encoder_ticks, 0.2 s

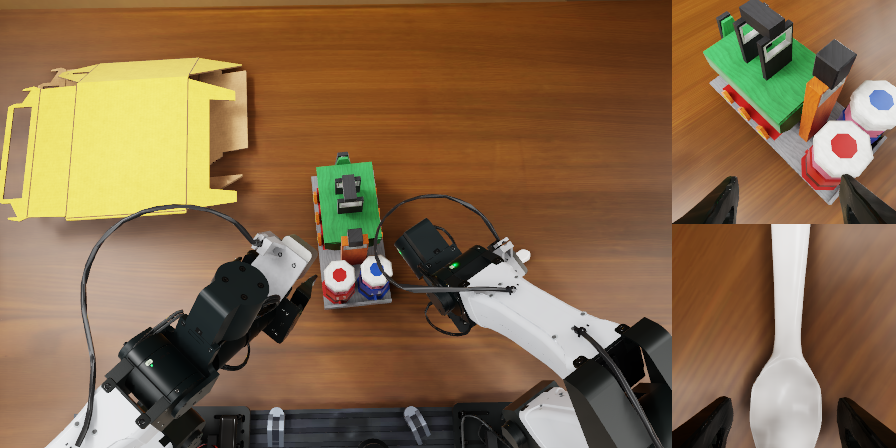R joints 33 86 37 -41 20 92, 204 -184 20, 18 -29 -94, -86 -51 -1, 52. L joints -41 45 33 -28 -4 -2, 205 76 177, 60 -48 -64, -63 -78 -2, 51. Camera 28 21 917, 31 0 -95, -1 -100 0
2419,3026,2469,1582,2279,3092,52,1581,2560,2425,1729,2007,2029,51

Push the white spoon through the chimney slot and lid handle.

2417,3032,2466,1591,2274,3088,52,1581,2560,2425,1729,2007,2029,51
